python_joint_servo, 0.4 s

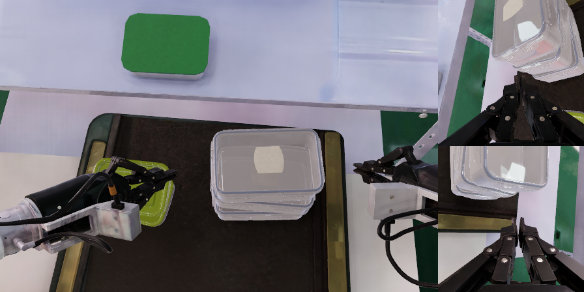R joints 73 -41 -35 80 -98 -67 -1, 538 -192 276, 47 47 -75, 81 11 58, 0. L joints -46 43 17 -79 78 54 26, 497 130 269, 55 -69 -48, -72 -10 -69, 0. Camera 228 20 1060, 38 4 -92, 10 -100 0
right.servo_j([1.267, -0.722, -0.614, 1.391, -1.716, -1.165, -0.023])
right.gripper.move(0.000)
left.servo_j([-0.795, 0.749, 0.305, -1.379, 1.361, 0.948, 0.453])
left.gripper.move(0.000)

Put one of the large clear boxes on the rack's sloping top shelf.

right.servo_j([1.241, -0.853, -0.679, 1.349, -1.876, -1.073, 0.050])
left.servo_j([-0.837, 0.888, 0.437, -1.389, 1.630, 0.789, 0.279])
